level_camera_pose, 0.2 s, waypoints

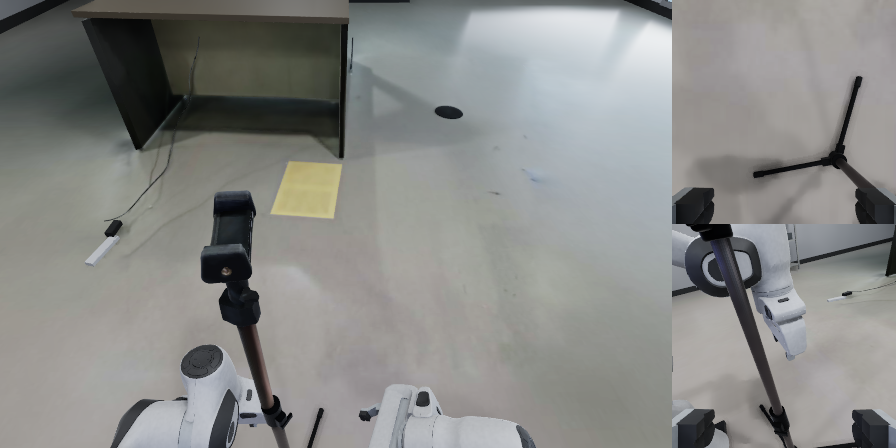R 42 726 205, -81 54 22, 36 17 92, 78. L -227 877 280, -1 100 -2, 100 1 2, 78. Camera 1190, 0 69 72, 100 0 0
R510681301419554522536517592078 L443719320499600498600501502078

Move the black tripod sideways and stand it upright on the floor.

R504680301412545518525512596078
